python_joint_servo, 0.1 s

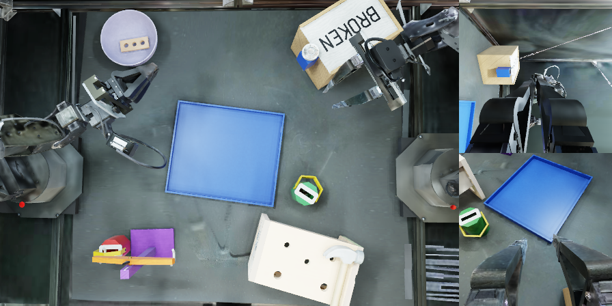R joints -65 -6 40 63 77 -120, 156 -188 174, -43 75 -51, 88 48 -3, 28. L joints 31 -17 70 -2 -54 91, 196 157 220, 52 -85 0, 1 0 100, 0. Camera 0 -8 853, 7 3 -100, 1 -100 -3
right.servo_j([-1.133, -0.110, 0.697, 1.096, 1.337, -2.097])
right.gripper.move(0.028)
left.servo_j([0.537, -0.290, 1.227, -0.030, -0.946, 1.589])
left.gripper.move(0.000)

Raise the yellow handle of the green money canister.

right.servo_j([-1.105, -0.092, 0.763, 1.109, 1.435, -2.224])
right.gripper.move(0.017)
